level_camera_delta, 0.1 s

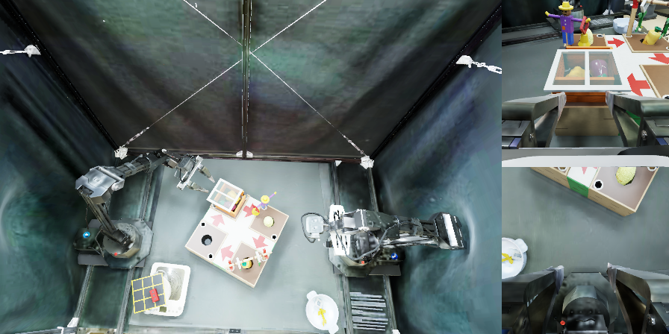R 274 959 209, -22 98 2, 3 -1 100, 44. L -142 1097 443, 83 33 -45, -47 0 -88, 44. Camera 1244, 2 90 43, 100 -3 0

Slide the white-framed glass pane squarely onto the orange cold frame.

R500500500500500500499 L504500498499499500501
